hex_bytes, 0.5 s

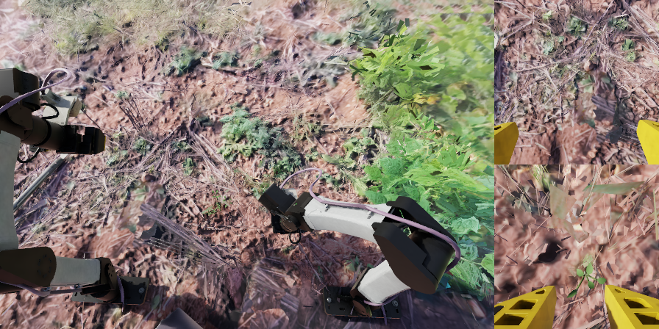R 120 824 330, 1 95 31, 100 -4 6, 38. L -415 534 420, 1 88 47, 100 1 -3, 94. Camera 880, 0 83 56, 100 0 0

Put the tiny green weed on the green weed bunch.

7B380F8CC7FC7FC80C97B800800800800800800000
